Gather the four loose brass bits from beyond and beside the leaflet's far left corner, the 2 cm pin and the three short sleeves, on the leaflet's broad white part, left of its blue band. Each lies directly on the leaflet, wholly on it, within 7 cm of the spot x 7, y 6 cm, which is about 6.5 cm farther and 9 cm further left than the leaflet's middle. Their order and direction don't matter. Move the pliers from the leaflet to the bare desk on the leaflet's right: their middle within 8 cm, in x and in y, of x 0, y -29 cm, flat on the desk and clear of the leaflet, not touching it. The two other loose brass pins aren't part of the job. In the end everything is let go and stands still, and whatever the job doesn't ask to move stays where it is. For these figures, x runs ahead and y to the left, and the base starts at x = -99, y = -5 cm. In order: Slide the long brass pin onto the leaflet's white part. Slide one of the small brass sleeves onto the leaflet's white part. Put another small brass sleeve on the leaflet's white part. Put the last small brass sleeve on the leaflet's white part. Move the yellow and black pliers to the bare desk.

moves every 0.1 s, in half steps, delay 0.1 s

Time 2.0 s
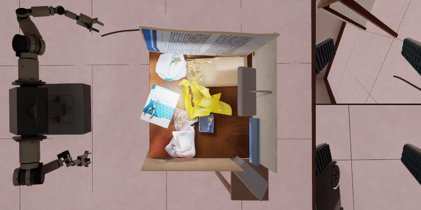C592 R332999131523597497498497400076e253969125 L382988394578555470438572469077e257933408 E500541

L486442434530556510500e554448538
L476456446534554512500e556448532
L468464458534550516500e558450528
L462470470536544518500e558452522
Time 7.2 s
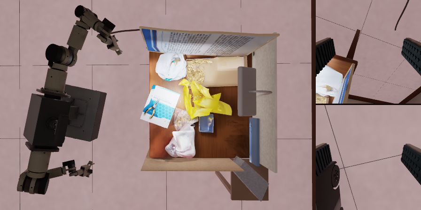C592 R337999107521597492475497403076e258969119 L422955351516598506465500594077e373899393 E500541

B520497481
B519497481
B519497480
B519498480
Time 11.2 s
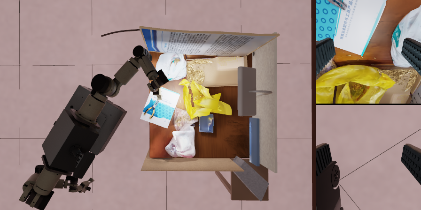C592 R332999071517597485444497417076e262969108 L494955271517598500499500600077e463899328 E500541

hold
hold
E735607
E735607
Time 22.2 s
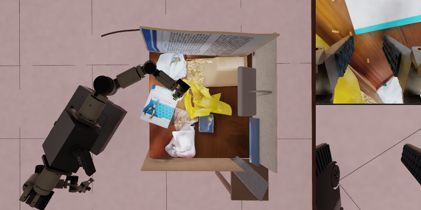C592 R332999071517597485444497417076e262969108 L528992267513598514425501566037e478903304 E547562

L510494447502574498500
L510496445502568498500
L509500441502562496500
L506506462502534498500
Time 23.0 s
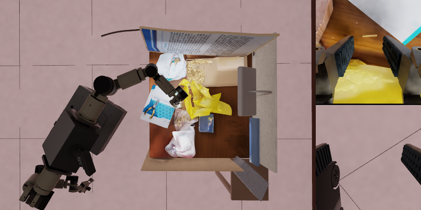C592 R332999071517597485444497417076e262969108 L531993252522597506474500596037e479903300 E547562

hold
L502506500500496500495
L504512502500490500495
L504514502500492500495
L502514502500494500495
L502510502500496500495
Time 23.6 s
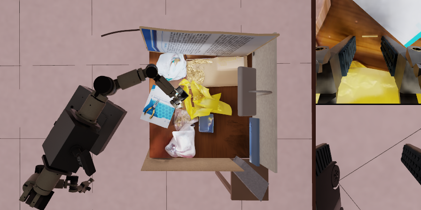C592 R332999071517597485444497417076e262969108 L532996253521597507468500595031e480904299 E547562

L502506500
L500504500500500500495
L500502502500500500495
L500500502500500500495
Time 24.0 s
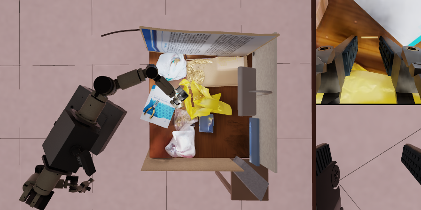C592 R332999071517597485444497417076e262969108 L532996253521597507467501595027e480904298 E547562

L500500500502500500495
L500500500502500500495
L500500500500500500495
L500502500500500500495
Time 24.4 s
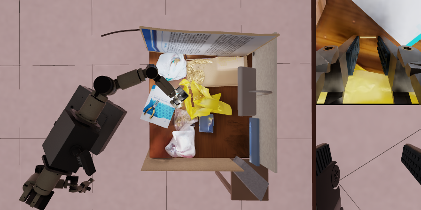C592 R332999071517597485444497417076e263969108 L532996253521597508467500595023e480904298 E547562

L500502500500500500495
L500500500500500500495
L500500498500500500495
L500502500500500500495
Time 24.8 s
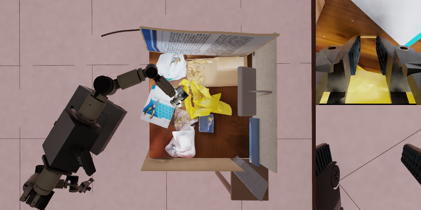C592 R333999071517597485444497417076e263969108 L532996254521597508467500594020e479904299 E547562

L498496500500500500509
L496490498
L498486498
L498486498
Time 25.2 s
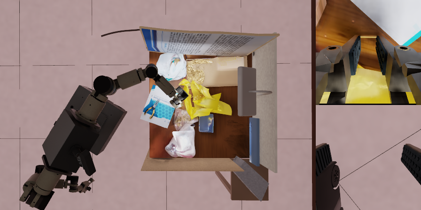C592 R333999071517597485444497417076e263969108 L531995254521597508467500594020e479904299 E547562

L498494498
hold
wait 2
L489498505
L479498510
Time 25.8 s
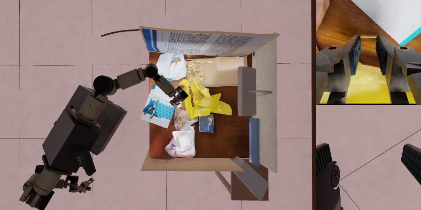C592 R332999071517597485444497417076e263969108 L530994254521597508467500594020e479903301 E547562

L459496519
L442496527
L449502524
L455506521
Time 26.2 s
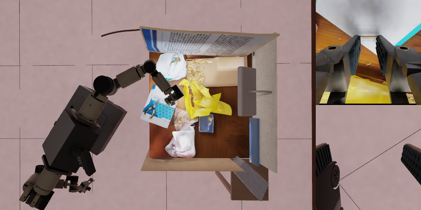C592 R332999071517597485444497417076e263969108 L520993258522597507467500594020e476903308 E547562

L474512513
L493516505
L498510502500500500514
L498504500500500500507
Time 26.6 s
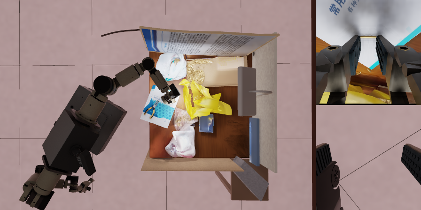C592 R332999071517597485444497417076e263969108 L517995260522597507467500594021e474904311 E547562

hold
hold
hold
hold
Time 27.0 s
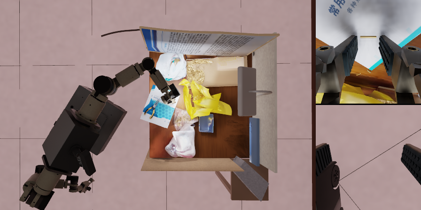C592 R332999071517597485444497417076e263969108 L516995260522597507467500594028e475904311 E547562

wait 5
L502488500
L504476498502498496500
L532478498513486471500
L559484499524474450500
L565492498529472445500
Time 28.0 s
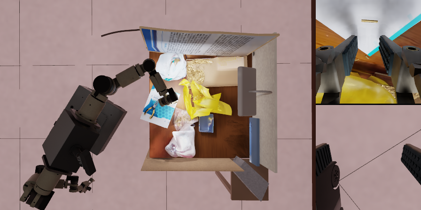C592 R333999071517597485445497417076e263969108 L524991262540589521455499589028e477904303 E547562

L569502498531470441500
L548510500518484464500
L528514499507498491500
L515508506
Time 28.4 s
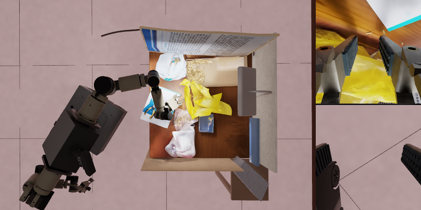C592 R332999071517597485444497417076e262969108 L535992260558571539444500583028e482906285 E547562

hold
hold
hold
hold
L505502509500500500472
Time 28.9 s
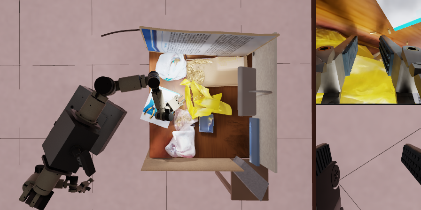C592 R331999071517597485444497417076e262969109 L536992260558571540444500583028e483907284 E547562

L508506515500500500472
L510510517500498500484
L510512519
L507510513
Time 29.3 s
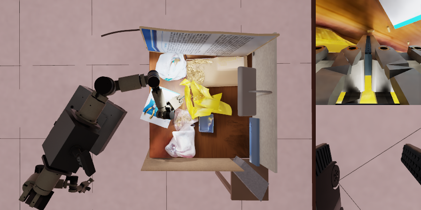C592 R331999071517597485444497417076e262969109 L538994263558571540444500583000e482907285 E547562

L503506506
L498504500
L492502497
L487500492
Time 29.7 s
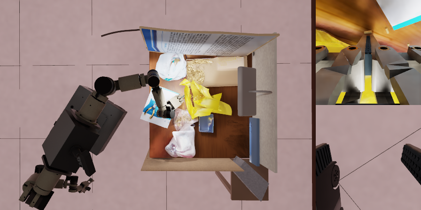C592 R331999071517597485444497417076e262969109 L538995264558571540443500582000e482908286 E547562

L481500486
L485500488
L489500493
L496494498
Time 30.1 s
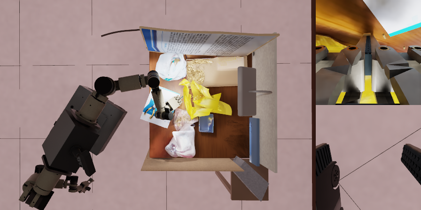C592 R332999071517597485444497417076e262969109 L535995262558570540443500582000e482908285 E547562

L502488502
L500488500484498520523
L496492496470494539523
L498492500467488543518
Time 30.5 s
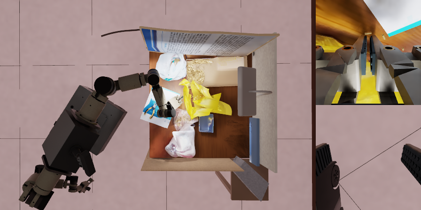C592 R331999071517597485444497417076e262969109 L534994261545583532442500581019e482905290 E547562

L496496500465488546500
L500498500479492524500
L504498502
hold
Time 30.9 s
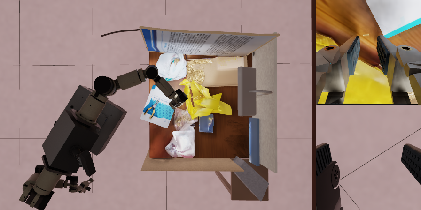C592 R332999071517597485444497417076e262969108 L533993261526595520437500578022e480904297 E547562

hold
hold
L502504498500494500495
L506510499500488500495
L506512499500490500495
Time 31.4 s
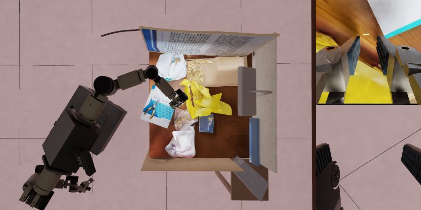C592 R332999071517597485444497417076e262969108 L534994261525595521433500575019e480904296 E547562

L504512498500494500500
L502510500
L502506502
L500504502500498500495
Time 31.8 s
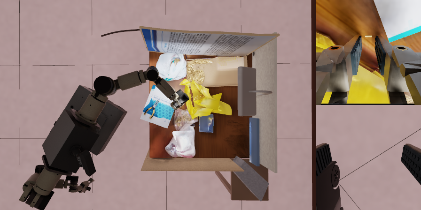C592 R332999071517597485444497417076e262969108 L535996261524595522432500573017e481905294 E547562

L500502500500500502495
L500500500500500502495
L500500500500500500495
L500502500500500500495
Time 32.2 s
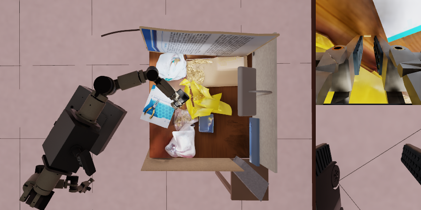C592 R332999071517597485444497417076e263969108 L535996262523595522431500573012e480905295 E547562

L500502500500500500495
L500500500500500500495
L500500500500500500495
L498500500500500500495
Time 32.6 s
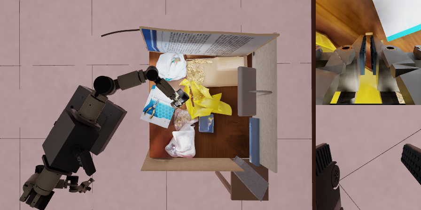C592 R333999071517597485444497417076e263969108 L535996262523595522431500572002e480905295 E547562

hold
hold
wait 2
L498494498500500500509
L498490496
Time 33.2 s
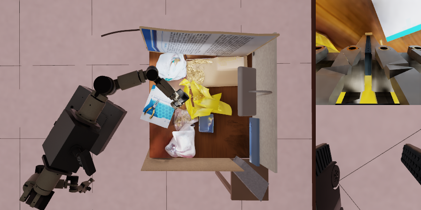C592 R333999071517597485444497417076e263969108 L534995262523595522431500572000e480904295 E547562

L498488496
L496488498
L498494498
hold
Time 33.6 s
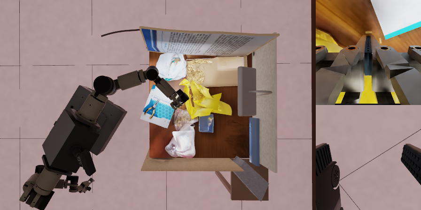C592 R333999071517597485444497417076e263969108 L534993262523595522431500572000e480904295 E547562

hold
hold
L496500496500512500523
L493498493500524500523
L496498498500514500516
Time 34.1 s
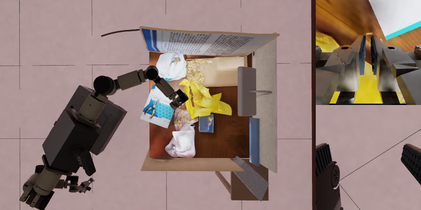C592 R332999071517597485444497417076e263969108 L533993261525595520436500577013e480903296 E547562

hold
hold
hold
L500506500502490500495
L502512502502480500495
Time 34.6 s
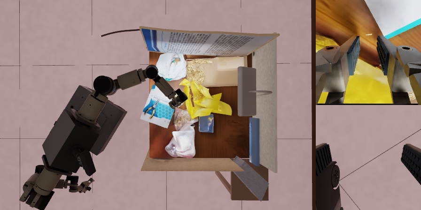C592 R333999071517597485444497417076e263969108 L533993261525595521436500577021e480904297 E547562

L504514502500484500495
L503512504500490500500
L502510504
L502508502
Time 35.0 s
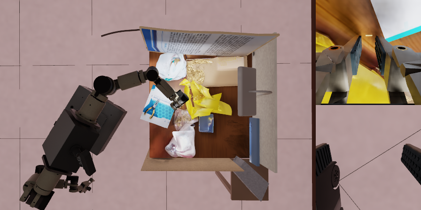C592 R333999071517597485444497417076e263969108 L534995261523595523430500571017e481904294 E547562

L500504500500500500495
L500502500500500500495
L500502500500498500495
L498502502500500500495
